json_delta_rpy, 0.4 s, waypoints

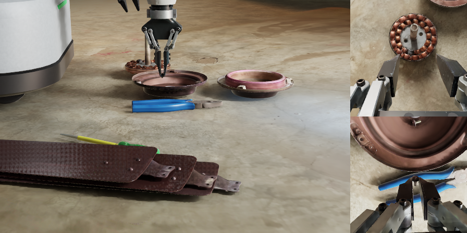R 288 -173 79, 1 0 -100, 98 -17 1, 9. L 217 157 196, 30 -30 -90, -70 -71 0, 45. Camera 228 -1454 363, 7 95 -29, 100 -7 0

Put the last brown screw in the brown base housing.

{"right": {"position": {"x": -3.3, "y": 53.7, "z": -1.8}, "rotation": {"roll": 0.1, "pitch": -0.1, "yaw": -0.2}, "grip": 0.00}, "left": {"position": {"x": -0.3, "y": 0.4, "z": -0.2}, "rotation": {"roll": 0.1, "pitch": 0.0, "yaw": 0.5}, "grip": 0.46}}
